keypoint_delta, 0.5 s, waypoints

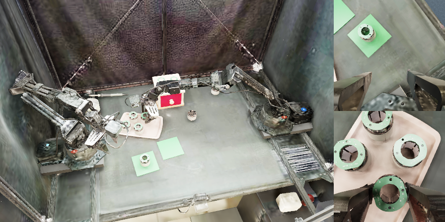R -112 1009 838, -38 91 -13, -33 0 95, 45. L -222 871 573, 35 92 -15, -40 0 -92, 52. Camera 1040, 0 75 66, 100 0 0

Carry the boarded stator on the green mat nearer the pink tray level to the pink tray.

R501506499495500514504500488 L500500500498500496502500504
